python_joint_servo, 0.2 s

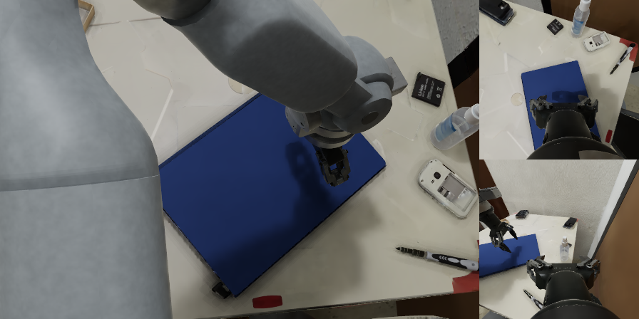R joints -121 72 70 135 21 -32 -38, 301 -329 158, 78 25 -58, 29 -96 -2, 102. L joints -41 -84 107 -105 -125 30 -16, 360 -57 69, 8 -18 -98, -92 -39 0, 94. Camera 99 195 858, 30 -16 -94, -7 -99 15
right.servo_j([-2.107, 1.257, 1.228, 2.355, 0.361, -0.559, -0.662])
right.gripper.move(0.102)
left.servo_j([-0.707, -1.460, 1.871, -1.824, -2.187, 0.523, -0.283])
left.gripper.move(0.094)

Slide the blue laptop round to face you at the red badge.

left.servo_j([-0.662, -1.496, 1.816, -1.758, -2.185, 0.537, -0.296])
left.gripper.move(0.092)
